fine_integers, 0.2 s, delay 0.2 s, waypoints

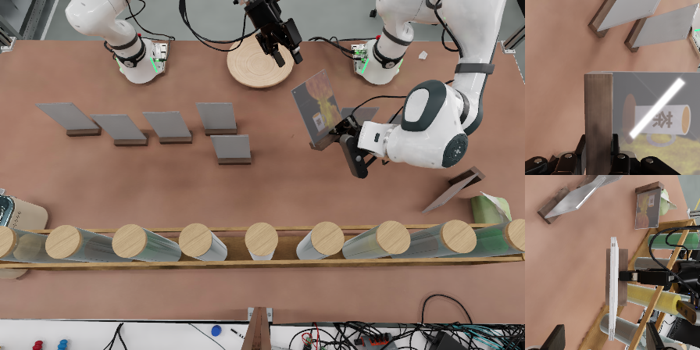R 324 89 437, 49 51 -71, 49 51 71, 74. L 459 235 282, -49 -46 -74, -59 -44 67, 24. Camera 874 19 1046, -35 0 -94, -1 100 0
32446,8929,43698,9906,24747,10257,7441,45873,23535,28187,21847,-10579,-3375,2403

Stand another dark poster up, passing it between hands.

32459,8883,43702,9992,24684,10196,7498,44934,22080,28839,22175,-9308,-3556,37
